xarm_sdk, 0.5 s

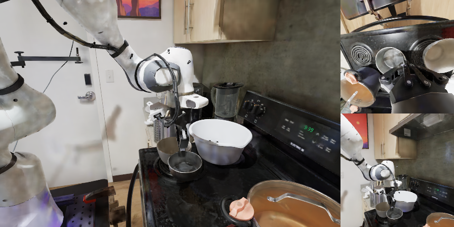R 465 9 143, 0 -12 -99, 24 96 -11, 3. Camera 230 -491 492, 33 88 -34, 93 -36 0
arm.set_servo_cartesian([465.2, 9.2, 143.2, -173.6, 1.6, 166.0])
arm.set_gripper_position(33)

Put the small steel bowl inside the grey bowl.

arm.set_servo_cartesian([494.4, 136.9, 159.2, -173.0, 0.0, 165.4])
arm.set_gripper_position(0)
